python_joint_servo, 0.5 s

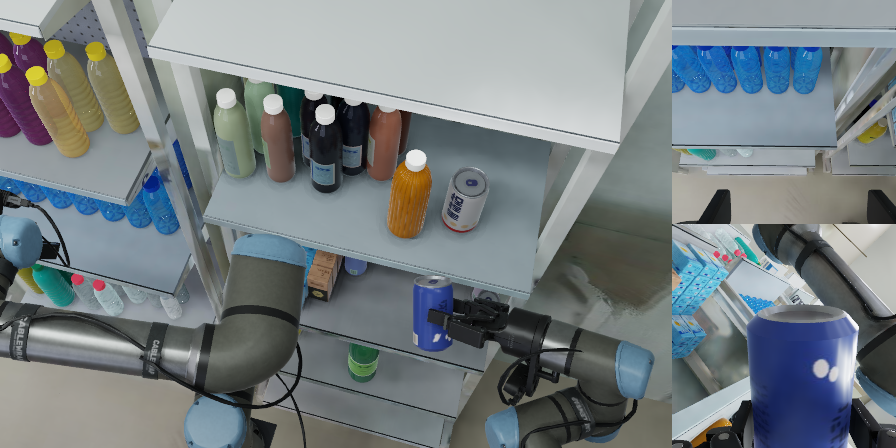R joints -57 -44 -137 -22 132 -155, 227 -74 475, 18 94 -28, -71 32 63, 64. L joints 11 -75 -93 -107 62 101, 190 670 410, 49 -1 -87, 1 -100 1, 88. Camera -245 -25 1505, 49 13 -86, 26 -96 0
right.servo_j([-0.991, -0.760, -2.384, -0.375, 2.312, -2.704])
right.gripper.move(0.064)
left.servo_j([0.186, -1.302, -1.631, -1.870, 1.087, 1.761])
left.gripper.move(0.088)

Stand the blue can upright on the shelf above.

right.servo_j([-1.161, -0.872, -2.335, 0.004, 2.163, -2.939])
right.gripper.move(0.024)
